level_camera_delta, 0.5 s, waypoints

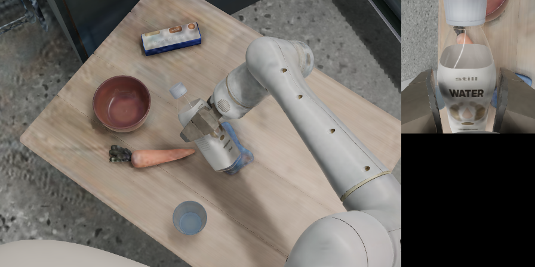R -8 1126 413, -55 83 -14, 49 45 75, 73. Camera 1311, 0 94 33, 100 0 0

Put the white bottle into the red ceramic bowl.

R346479568554478562460
